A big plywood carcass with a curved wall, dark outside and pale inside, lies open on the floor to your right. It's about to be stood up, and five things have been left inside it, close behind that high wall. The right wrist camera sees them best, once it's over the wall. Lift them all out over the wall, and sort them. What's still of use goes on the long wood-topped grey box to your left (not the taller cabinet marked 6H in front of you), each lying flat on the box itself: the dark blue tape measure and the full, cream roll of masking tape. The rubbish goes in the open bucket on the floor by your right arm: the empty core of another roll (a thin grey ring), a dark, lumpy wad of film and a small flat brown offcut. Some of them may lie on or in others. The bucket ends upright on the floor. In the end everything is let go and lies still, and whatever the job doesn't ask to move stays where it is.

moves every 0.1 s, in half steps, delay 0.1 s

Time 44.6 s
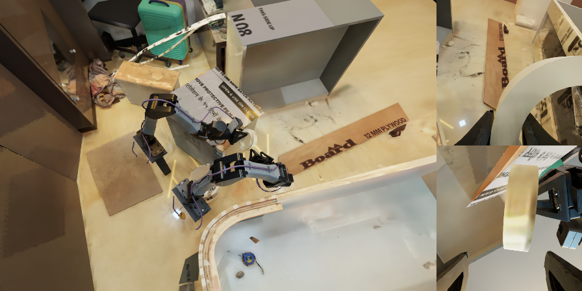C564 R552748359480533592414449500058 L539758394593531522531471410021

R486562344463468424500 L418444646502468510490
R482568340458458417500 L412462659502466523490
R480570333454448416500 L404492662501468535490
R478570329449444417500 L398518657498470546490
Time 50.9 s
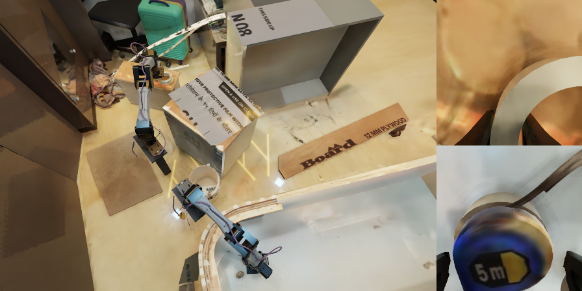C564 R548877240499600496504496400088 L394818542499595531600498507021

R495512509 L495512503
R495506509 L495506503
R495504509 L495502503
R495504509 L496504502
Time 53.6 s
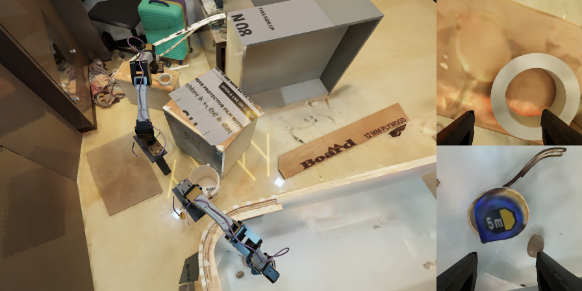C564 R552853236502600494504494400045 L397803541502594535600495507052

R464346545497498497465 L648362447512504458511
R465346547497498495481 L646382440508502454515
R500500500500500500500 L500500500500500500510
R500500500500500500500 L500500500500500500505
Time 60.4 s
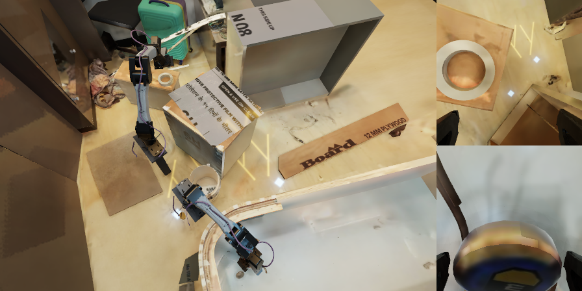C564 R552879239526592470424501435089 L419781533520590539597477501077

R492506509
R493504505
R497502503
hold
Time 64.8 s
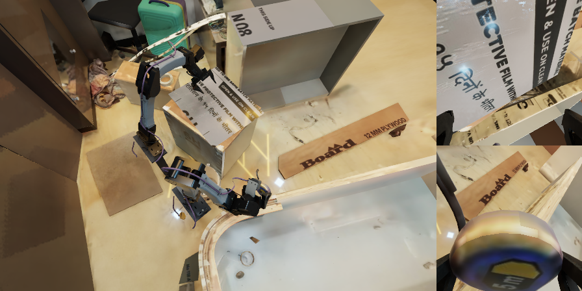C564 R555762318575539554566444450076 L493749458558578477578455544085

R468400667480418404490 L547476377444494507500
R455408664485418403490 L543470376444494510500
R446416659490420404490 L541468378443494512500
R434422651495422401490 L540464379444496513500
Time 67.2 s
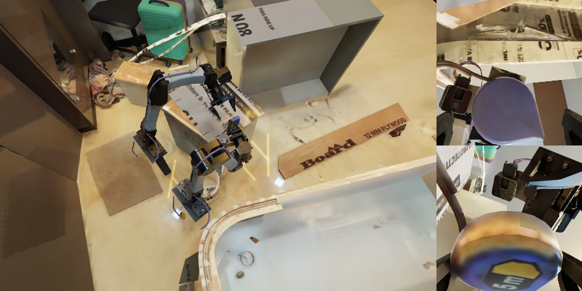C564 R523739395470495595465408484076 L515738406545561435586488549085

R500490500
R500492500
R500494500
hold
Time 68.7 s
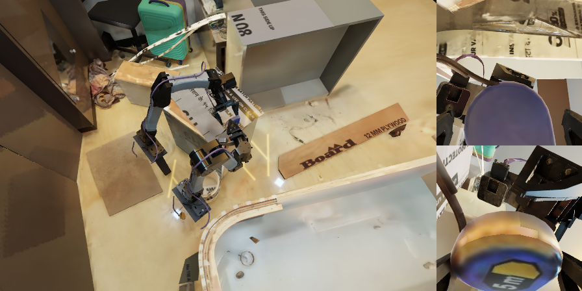C564 R523738395470495595464408484076 L519740398541558429588497548085

L517494470486498507500
L514496475488498505500
L510496482492498503500
L508496491494498500500
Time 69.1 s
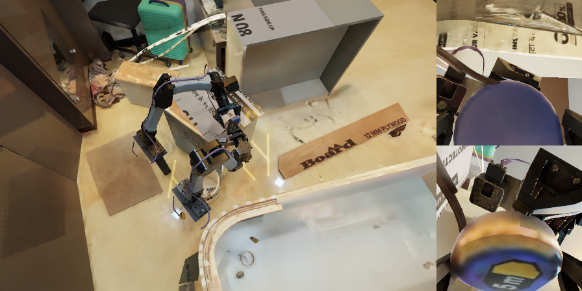C564 R523738395470495595464408484076 L521740394539555426588502548085

L507496495
L505498497
L504498495
L503498497
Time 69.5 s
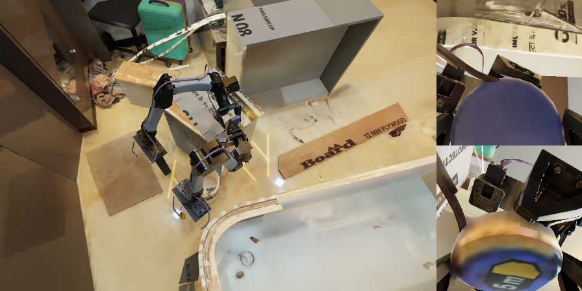C564 R523738395470495595464408484076 L521740393539554426588503548085

L503500497499498502460
L501500496499498502460
L500502497499500502460
L500502497499500502460
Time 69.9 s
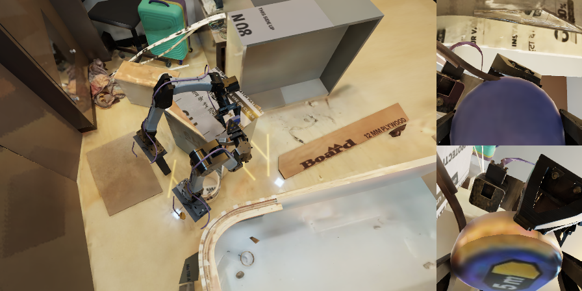C564 R523738396471495595464408484076 L522739393539554426587503548076

L500502497499500502460
hold
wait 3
R498502499501500498515
R498502499501500498515
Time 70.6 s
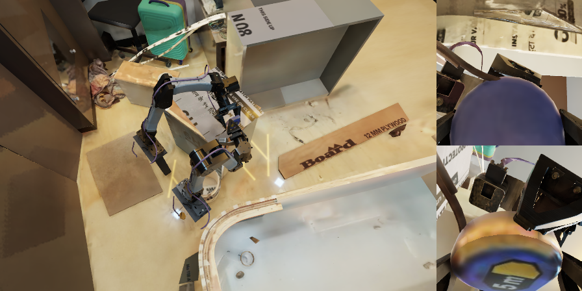C564 R523738396471495595464408484076 L522739393539554426587503549076

R500502500501500498514
R500506500
R500508500 L498494506
R500508500 L498494506
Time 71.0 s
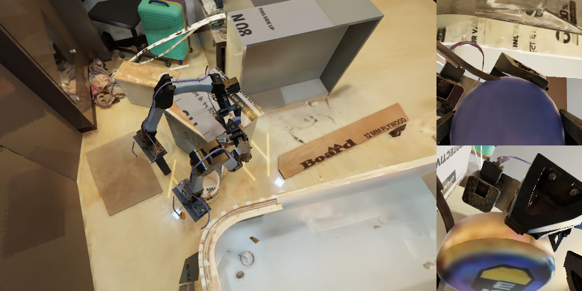C564 R523737395471494595462409483089 L522740392538554425587505549076

R511504481497506503500 L498496506
R520498462499512502500 L497496503
R542502426497528513500 L486490522501494498490
R563508399496542526500 L475486542500488500490
R576516389494552547500 L453480583510480498490
R581522393495558564500 L435464613518478491490
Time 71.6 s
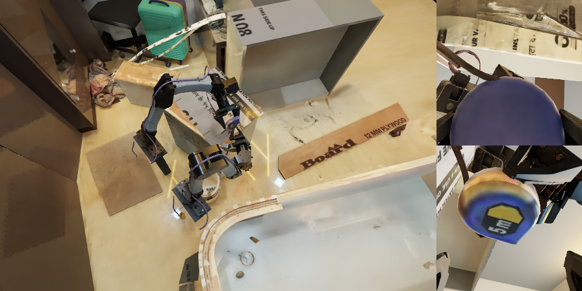C564 R530738383486494599466406490089 L520743395539554426585508551076

R584524395497562574500 L415454640540482481490
R585532394500566584500 L402458653556486477490
R586544387502570591500 L393474656567492481490
R583556381503572595500 L389484655571496484490
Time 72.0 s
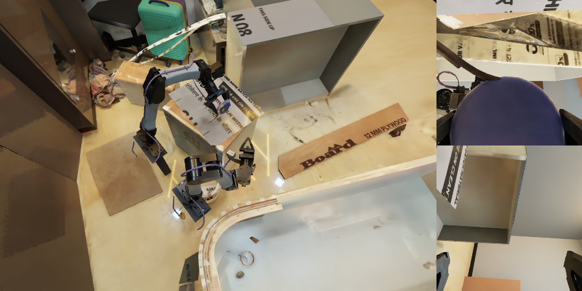C564 R542740365520496598494400497089 L508738419554560441578493563076

R576568373508572599500 L388492657573500489490
R570578368511572601500 L383494655572502493490
R560588362518574602500 L380486653574504497490
R551588360521576599500 L379476652577504500490
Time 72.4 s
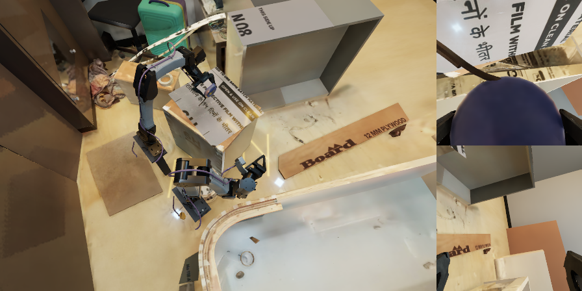C564 R552744348550506586527404491089 L494738442561569461573471562076

R544582356523576593500 L379466652578506504490
R538574354524578589500 L376462652579508509490
R526570349527580586491 L372478651576508515490
R513570349528580584491 L369502648571506521490
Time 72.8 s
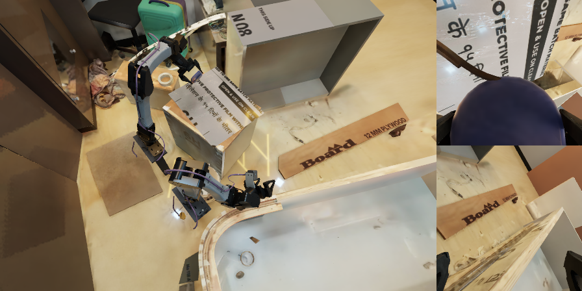C564 R560756322575529559557428462088 L472736470562578490571451551076

R499570350531582581485 L368538642563506528490
R488570351533584578490 L370560647559506532490
R476574356534586577481 L373582646557506535490
R467578356537588576486 L371596642554504538490
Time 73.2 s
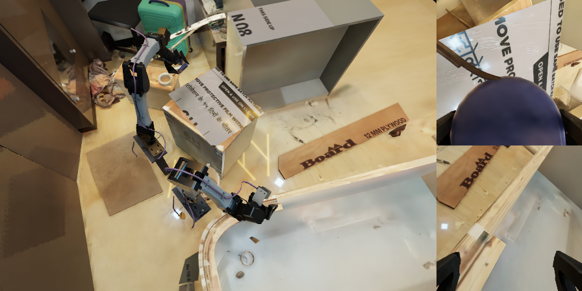C564 R562762298581550531555454430069 L452741490555583511575446538076

R461580361537588574480 L368598640552504541490
R456580363536590572487 L364592641550504543490
R453598370536590572482 L357584641550502546490
R452610378534590571488 L348580636548502549490
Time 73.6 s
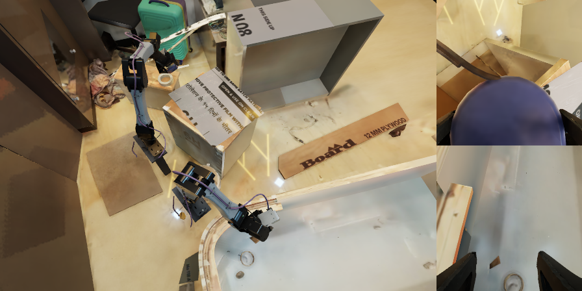C564 R559770277570572506528480406044 L432759507542587525583452529076

R450644392535588570487 L339576628544500553490
R450664405532586567492 L334570624541500556490
R455686433529578562495 L327562623539500559490
R459692452524568555500 L321548626540500561490
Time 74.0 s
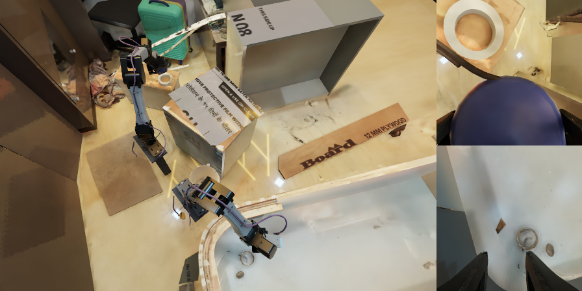C564 R555791260543590495490499401029 L409777521525590536591465524076

R466692469518558547500 L320538625539498562490
R474688472515552541500 L321536618536496562490
R481686470511546536500 L352542605531498553490
R485684469508542533500 L386546594526498546490
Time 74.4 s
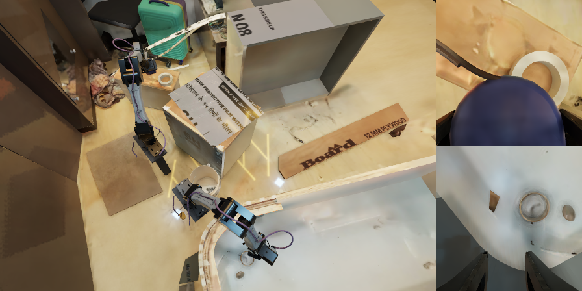C564 R552821256517598496462503408028 L385791535505589545596484521076

R482682474508536531500 L425536575521498534490
R476678482508532531500 L448520564519498527490
R470656492509524526500 L464492551519498521490
R463638503507518522500 L468472547518496518490
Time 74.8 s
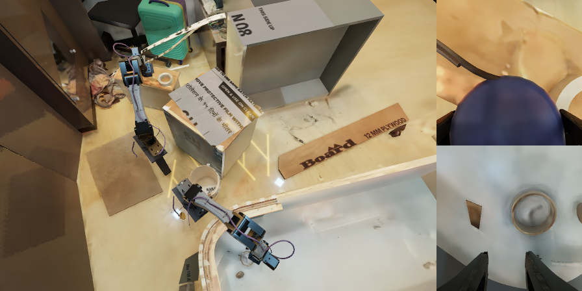C564 R555850250507600496447500415028 L376803541498588548598492520076

R461600512509512518500 L472462542518496516490
R463576513507508516500 L473462540518496516490
R466546513507504514500 L475468536515496516490
R468528512505502512500 L474470533514496514490
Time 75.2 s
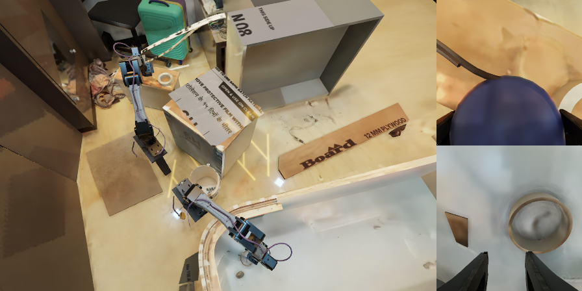C564 R554865250503600497443499418028 L375802542497587550598493519076

R466518515507502511500 L477474530512496513490
R466518515507502511500 L483482520509496508490
R466518515507502511500 L491496508503498505490
R467518517507502511500 L497504500
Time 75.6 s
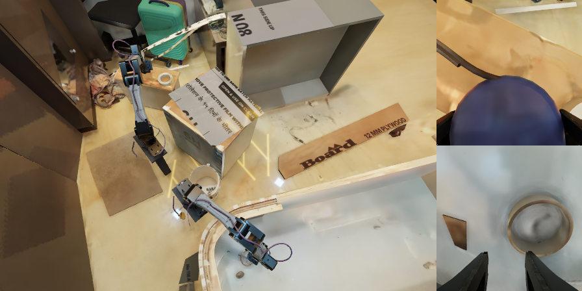C564 R554865250502600497442499418028 L372798547491583555598497520076

R469518515507500511500 L500506497
R473516514505500510500 L501504498
R481510507505500507500
R493502499
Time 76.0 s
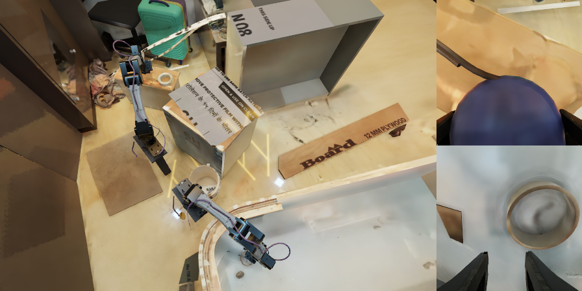C564 R551868252498600500442498419028 L372799546490583554598498521076

R502496494
R507496495
R507496498
R506498500
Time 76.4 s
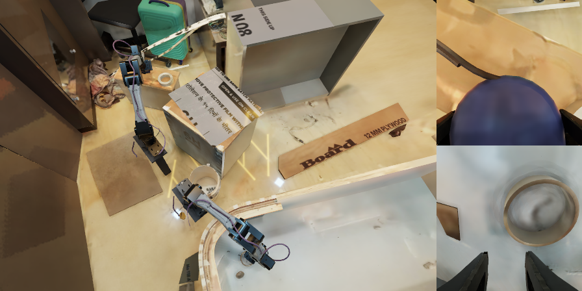C564 R550868252497600500441498419028 L372799547490583555598498521076

R504498498
hold
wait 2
R504514501498490499500 L500516503
R504530501498482499500 L499532507
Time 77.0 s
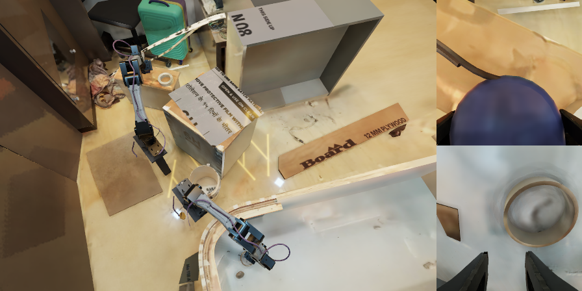C564 R550868251497600500442498419028 L372799547490583555598498521076

R503554503498476499500 L498554512
R499572504500476500500 L499570510
R495572506500482500500 L499572510
R495564506500488500500 L498562512
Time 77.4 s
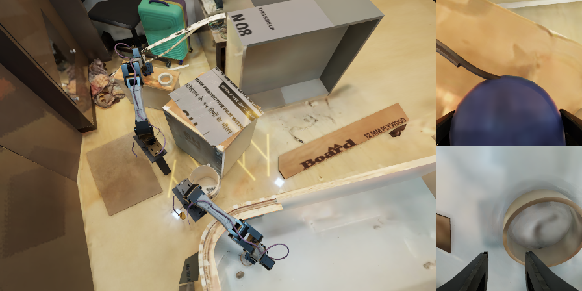C564 R551876251498600499449498414028 L372808547490584553598498521076

R496546505500492500500 L498546514506500500490
R502534501 L497534516509500502490
R500526503 L497526516509500502490
R497524503 L497526513507498501490
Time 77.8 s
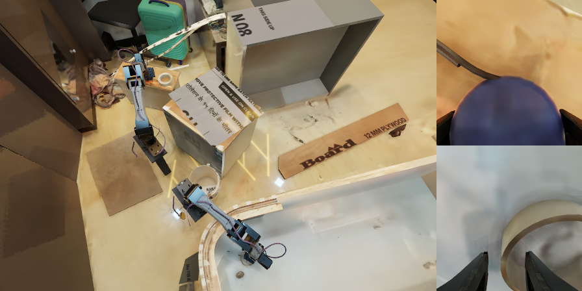C564 R551883251499600499452498412028 L372817547491585552598498521076

R495518506 L499516510507500501490
R494512508 L499508510
R494508508 L501498508
R495504506 L500498506
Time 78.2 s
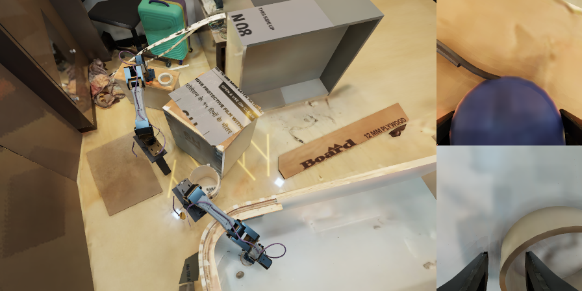C564 R551885251499600499452498412028 L371820548490584553598498521076

R496506505
R495506506
R495506506
R496504505 L501506498
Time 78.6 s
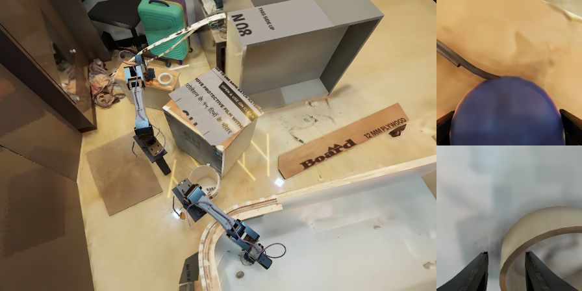C564 R551885251499600499452498412028 L371819549490583555598498521076

L501506496
L501504496
L501504496
hold
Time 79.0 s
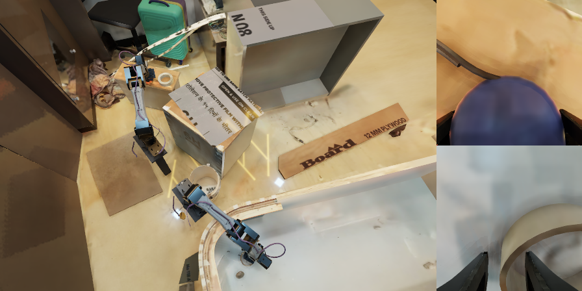C564 R550886251498600499453499412028 L371820549490583555598498521076

hold
hold
R502500501500500500472 L499498502500500500514
R500500500500500500472 L499498502500500500514
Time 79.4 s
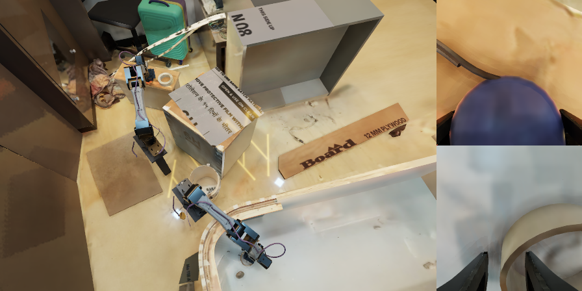C564 R550886251498600499453499412019 L371820548490583555598498521076

R500500500500500500490 L499498502500500500513
R500500500500500500495
R500500500500500500495
R500500500500500500495
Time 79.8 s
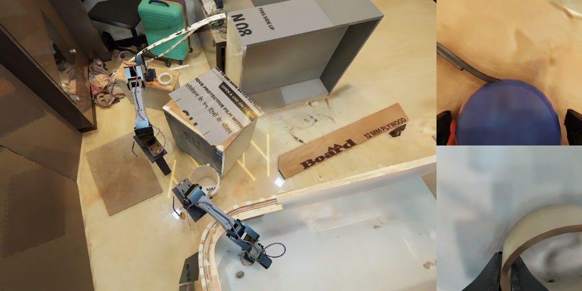C564 R550886251498600499453499412006 L371820549490583555598498521089

R531446476494500495495 L499452507503500500500
R560392454489500488495 L497404513507500501500
R566338454489502488495 L500350503507500501500
R581296445486502486495 L502298494512500502500
R566284462487504491495 L505304475507500501500
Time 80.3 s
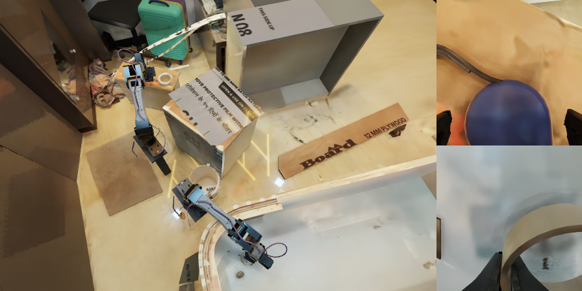C564 R551875251497600500453498412006 L371812549490583555598498521089

R539296488488508498495 L508342460
R495318527495510512495 L510426451491500498500
R469334552499514520495 L514494444480500496500
R462330560496516520495 L509524455480500496500
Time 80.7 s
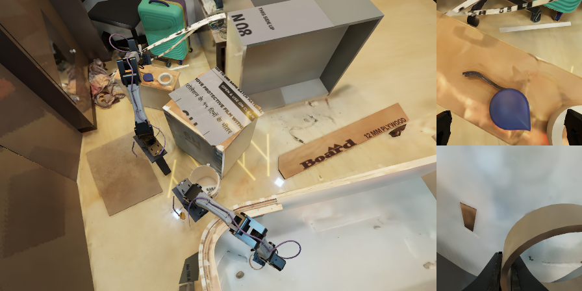C564 R558845250498600495453494412006 L372785547489579561598498520089

R465318560490516518495 L507522464484500497500
R475304555484516510495 L505508478491500498500
R479296553479516506495 L504502483
R476298559474516499495 L503500484
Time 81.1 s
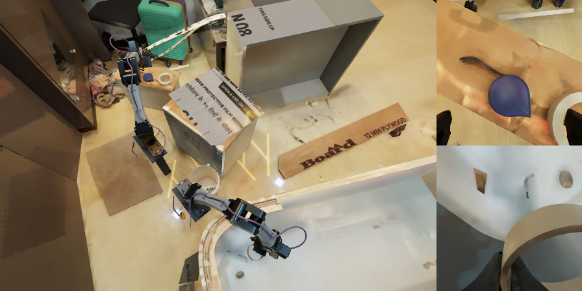C564 R554819261489599492452488413006 L372788544490582556598498521089

R470304566471516497495 L505500485
R457316581471516491495 L502492491
R452326590469514487495 L500484497
R439346606473512482495 L500482500
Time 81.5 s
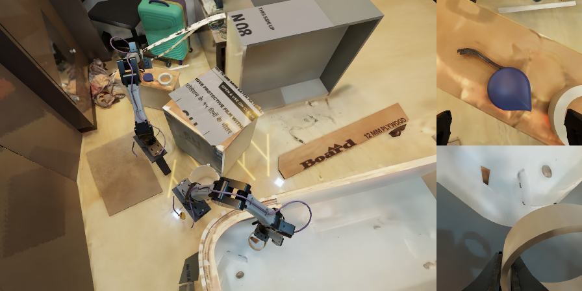C564 R552789274493598479450479416006 L373790542490584553598498521089

R433364616474510478495 L500484503
R418406630480506477495 L499492502
R409438638484504479495
R398484639491498482495 L500504500
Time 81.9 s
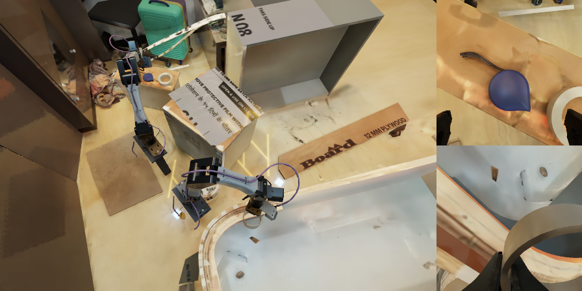C564 R542769297505595469452475416006 L373787542490583555598498521089

R393512635497496485495 L500504500
R383546621499492489495 L500504500
R383562613502488491495
R385576601503486487495 L500504500
